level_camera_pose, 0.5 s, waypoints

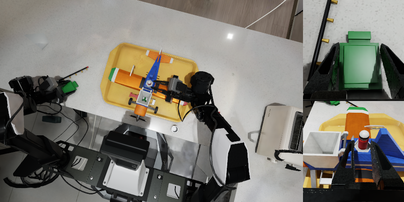R 12 681 122, -92 23 31, 32 2 95, 20. L -379 797 137, 69 59 43, 56 -5 -82, 51. Camera 810, -1 100 9, 100 1 0
R503670280408523531532502595020 L405699284569559543556495418051

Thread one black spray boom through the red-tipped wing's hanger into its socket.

R520668271422548539553518583019 L405701284567560543558493419010
